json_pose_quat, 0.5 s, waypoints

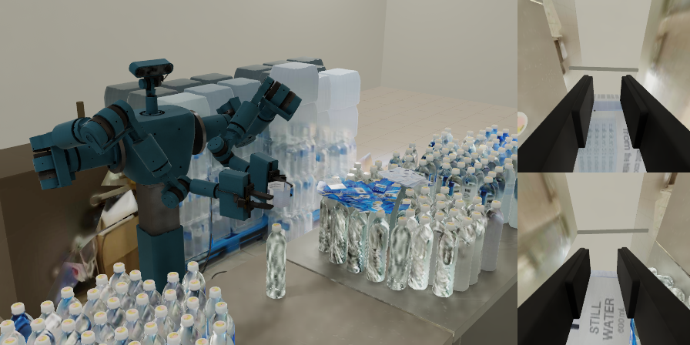R 655 0 336, 93 37 0, -1 1 -100, 22. L 633 94 342, 100 1 -7, 7 2 100, 22. Base. Camera 1813 -992 984, -72 60 -34, 64 77 0
{"right": {"position": [0.655, 0.000, 0.336], "rotation": [0.587, -0.584, 0.400, -0.393], "gripper": 0.022}, "left": {"position": [0.633, 0.094, 0.342], "rotation": [0.483, 0.512, 0.525, 0.479], "gripper": 0.022}, "base": [0.000, 0.000, 0.000]}

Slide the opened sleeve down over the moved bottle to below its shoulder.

{"right": {"position": [0.652, 0.000, 0.314], "rotation": [0.599, -0.571, 0.386, -0.408]}, "left": {"position": [0.633, 0.095, 0.318], "rotation": [0.494, 0.499, 0.512, 0.495]}}
